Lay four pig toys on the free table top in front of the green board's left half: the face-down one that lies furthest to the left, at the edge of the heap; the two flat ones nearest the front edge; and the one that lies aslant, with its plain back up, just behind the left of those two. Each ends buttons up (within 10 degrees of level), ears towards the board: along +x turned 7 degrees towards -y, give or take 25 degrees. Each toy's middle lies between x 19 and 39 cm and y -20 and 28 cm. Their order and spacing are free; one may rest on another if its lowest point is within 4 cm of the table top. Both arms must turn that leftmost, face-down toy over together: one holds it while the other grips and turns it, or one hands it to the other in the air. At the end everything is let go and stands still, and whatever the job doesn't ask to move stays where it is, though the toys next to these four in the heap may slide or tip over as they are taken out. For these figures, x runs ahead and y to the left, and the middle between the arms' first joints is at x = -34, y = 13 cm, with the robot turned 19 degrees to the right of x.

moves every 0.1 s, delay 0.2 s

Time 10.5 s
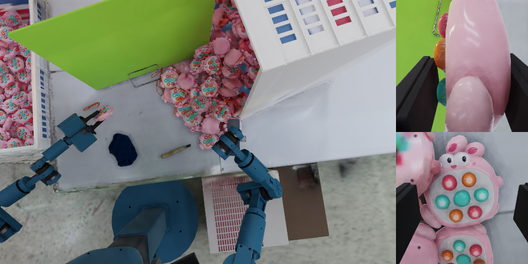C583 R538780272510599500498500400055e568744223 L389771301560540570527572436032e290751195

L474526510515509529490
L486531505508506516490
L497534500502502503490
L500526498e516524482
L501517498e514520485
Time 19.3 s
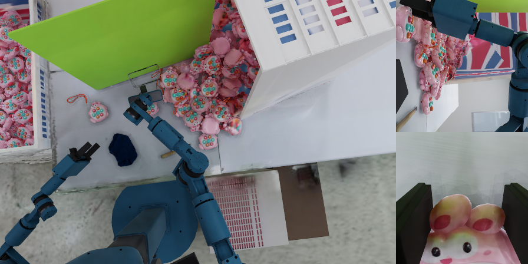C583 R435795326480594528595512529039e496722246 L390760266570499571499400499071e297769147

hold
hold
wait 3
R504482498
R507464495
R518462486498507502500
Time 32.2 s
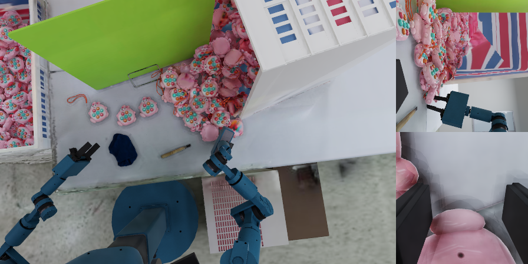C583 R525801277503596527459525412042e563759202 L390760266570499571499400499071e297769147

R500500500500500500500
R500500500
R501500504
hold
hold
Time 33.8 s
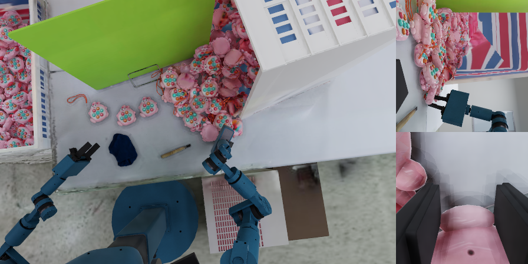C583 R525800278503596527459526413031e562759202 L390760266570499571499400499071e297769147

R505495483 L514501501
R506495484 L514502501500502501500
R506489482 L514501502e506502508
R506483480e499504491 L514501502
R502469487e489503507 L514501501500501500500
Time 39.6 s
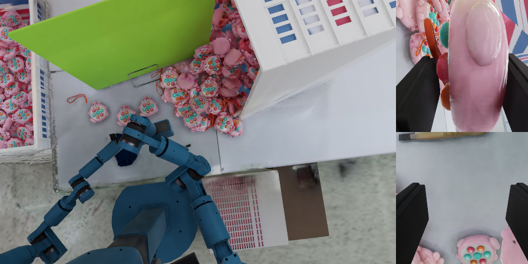C583 R461755272503600492405501470046e501730243 L427766281571510570527405487032e333773166

R556503502504500502500e552514498 L457493498519486543490
R557504502504500501500e555511497 L456496498517487544490
R533503502 L454501497512490545490e489502500
R508500500 L451504497508492547490e474503512
L449505498502496549490
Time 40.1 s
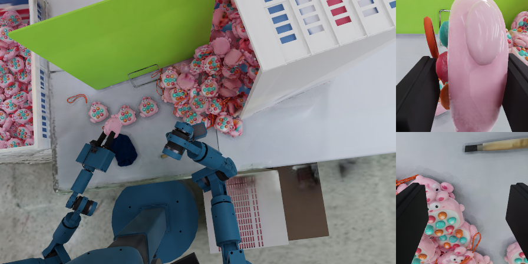C583 R490757273501600499404500471046e524738242 L402764280531528591592467479033e346775152

Re512495503 L447510497495497549490
Re515494504 L445513498488499548490
R502500501 L446516498483499545490
L445516499482498545490e502493530
L446515500481499545490e504493525
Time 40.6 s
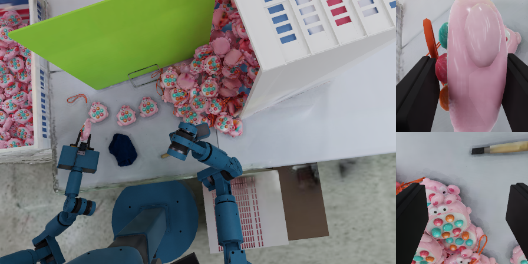C583 R491758273501600499404501471046e529737242 L371771278489547588581555480033e335774164

Re514494504 L455522499484498536490
Re515493504 L464526500488498529490
L480530499493499516490
L496532500498500503490e502504485
L499522500e507504484
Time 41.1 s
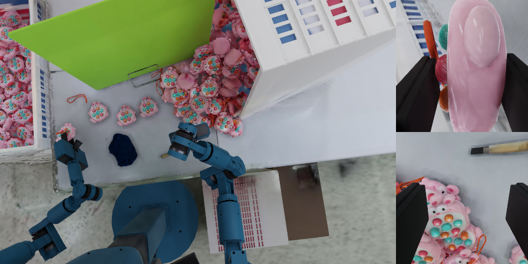C583 R491758273501600499405501470046e532735243 L348783277452551572531586460033e334771174

L499516498
Re510495503 L500507499
Re509496502
hold
hold
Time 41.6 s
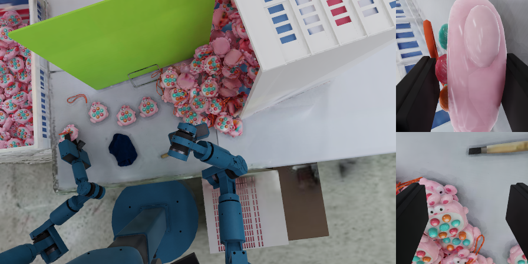C583 R490758273501600499405500470046e533734244 L347792277451551571529586458033e334772170

hold
hold
hold
L500500500500500500514
L500500500500500500511
L500500500500500500508
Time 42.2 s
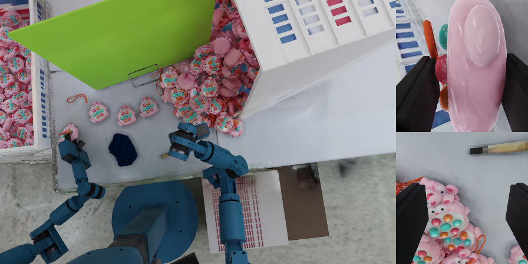C583 R491758273501600499405500470046e534734244 L346792277451551571529586458033e334772170

hold
hold
hold
L500500500500500500510
L500500500500500500510
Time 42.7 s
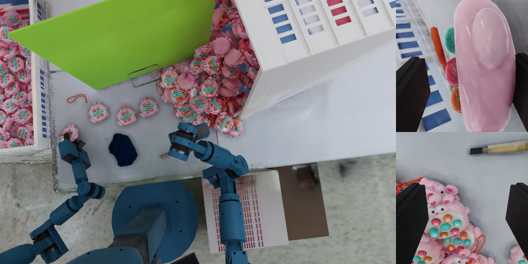C583 R490758273501600499405500470046e534734244 L346792277451551571529586458044e334772170

hold
hold
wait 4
L507499490
L514498479
L516489478
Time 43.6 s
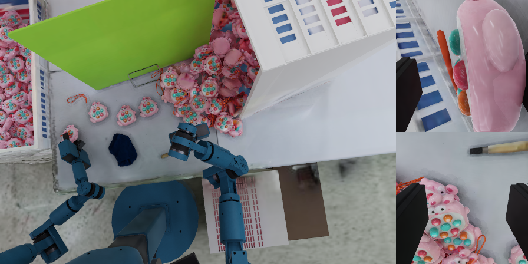C583 R490758273501600499405500470046e534734244 L347792276451551571529586459054e335773170

L515479480e521502484
L512465485e524500490
L508455490
L506451495
L505451496
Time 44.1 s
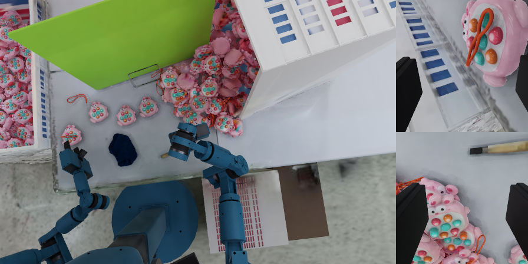C583 R490758273501600499405500470046e534734244 L353780266451551571528586458054e343773164

L503472498
L502493501
hold
hold
hold
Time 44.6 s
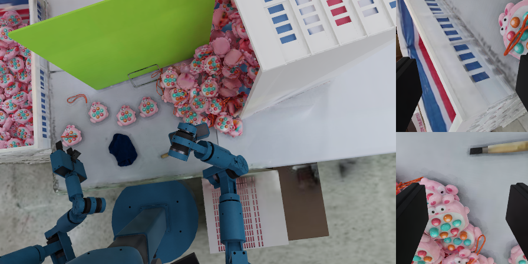C583 R490758273501600499405500470046e534734244 L355764265452550572529586459054e350771170

hold
hold
hold
hold
hold
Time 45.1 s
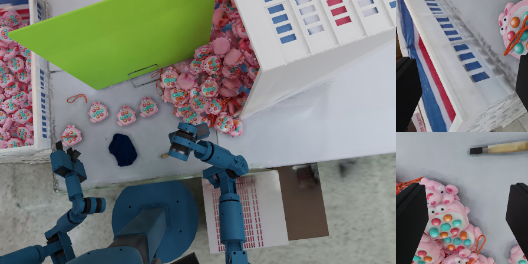C583 R490758273501600499405500470046e534734244 L355764265451550572529586459054e350771170

hold
hold
hold
hold
hold
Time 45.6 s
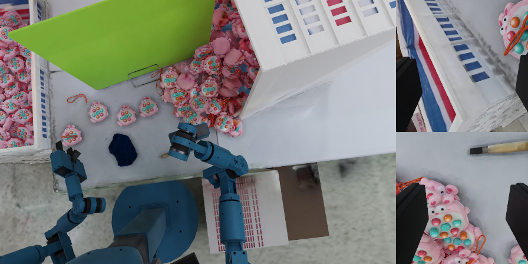C583 R490758273501600499405500470046e534734244 L355764265451550572529586459054e350771170

done
